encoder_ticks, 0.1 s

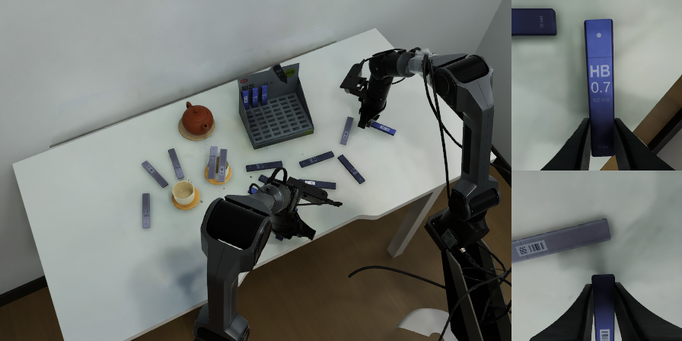R joints 8 116 -73 -1 48 -38, 377 -317 33, 1 -2 -100, 55 -83 2, 17. L joints -42 102 -47 -2 33 -1, 185 66 33, 7 -10 -99, -81 -59 1, 17. Camera -250 365 1123, 48 -25 -84, -46 -89 0
2135,3368,1223,2037,2590,1617,17,1571,3207,1513,2030,2424,2039,17

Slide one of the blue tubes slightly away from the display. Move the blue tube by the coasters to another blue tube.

2134,3378,1216,2047,2588,1596,2,1557,3226,1490,2031,2385,2042,2
